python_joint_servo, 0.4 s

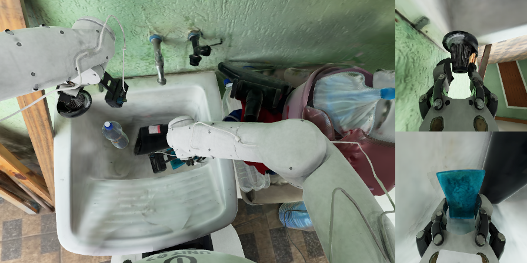R joints -14 -91 -44 -54 -28 -25 39, 373 -45 98, 1 -3 -100, 97 24 1, 64. L joints -20 -72 42 -75 19 -49 -67, 497 264 374, 10 49 -87, -96 27 4, 35. Camera 186 3 984, 29 -10 -95, -8 -99 8
right.servo_j([-0.249, -1.585, -0.774, -0.950, -0.485, -0.442, 0.680])
right.gripper.move(0.064)
left.servo_j([-0.345, -1.259, 0.726, -1.310, 0.331, -0.851, -1.162])
left.gripper.move(0.035)

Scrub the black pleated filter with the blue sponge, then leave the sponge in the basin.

right.gripper.move(0.024)
left.servo_j([-0.339, -1.298, 0.768, -1.260, 0.346, -0.873, -1.130])
left.gripper.move(0.000)
